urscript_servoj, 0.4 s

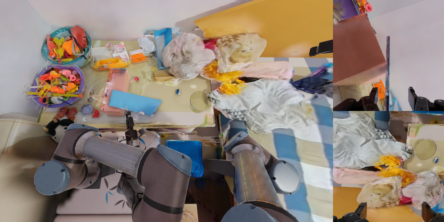R joints 46 -128 110 -95 -70 -42, 375 -470 626, 51 0 -86, -3 100 -3, 87. L joints -16 -21 139 -104 -29 -80, 337 259 105, 97 21 11, -2 -39 92, 53. Camera 73 16 942, 32 -1 -95, 0 -100 1
servoj([0.7979, -2.2276, 1.9244, -1.6578, -1.2138, -0.7336]) # right
rq_move(1) # right
servoj([-0.2706, -0.3684, 2.4266, -1.8158, -0.5049, -1.3909]) # left
rq_move(101) # left

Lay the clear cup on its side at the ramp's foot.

servoj([-0.2657, -0.6784, 2.5318, -1.7445, -0.6114, -1.3949]) # left
rq_move(102) # left
